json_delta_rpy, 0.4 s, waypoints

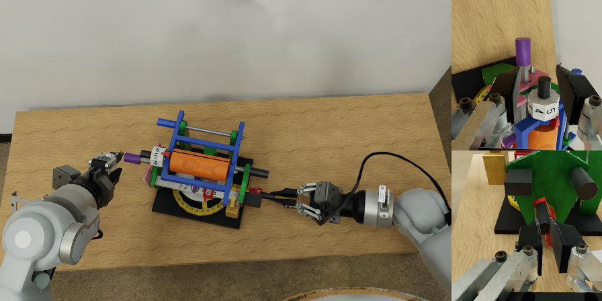R 423 -82 294, 25 93 -27, 97 -25 1, 14. L 483 239 396, 68 -19 -71, 68 -21 70, 36. Camera 129 45 1214, 41 -3 -91, -6 -100 0

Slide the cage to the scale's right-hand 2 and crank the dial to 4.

{"right": {"position": {"x": 28.3, "y": -7.9, "z": -6.7}, "rotation": {"roll": 0.2, "pitch": -0.3, "yaw": -0.7}, "grip": 0.00}, "left": {"position": {"x": -0.1, "y": -0.2, "z": 0.0}}}
